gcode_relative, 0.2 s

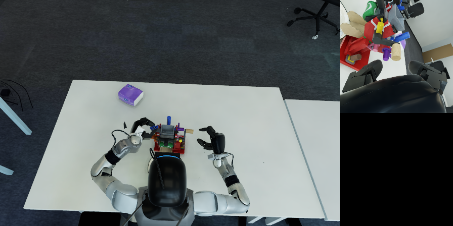R 323 -156 179, 52 82 -25, 50 -5 86, 45, tips -16 57 131, -17 111 128, -50 43 60. L 344 64 189, 30 -88 -36, 94 33 -1, 20, tips 6 68 123, 8 95 129, 45 40 55. Camera -152 3 1053, 56 -1 -83, 2 -100 3

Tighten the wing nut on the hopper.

T1 G91 G1 X0.0 Y0.0 Z0.0 A0.0 B0.0 C0.0 S41.9
T2 G91 G1 X-0.1 Y-0.9 Z-0.9 A0.1 B0.1 C-7.3 S0.0
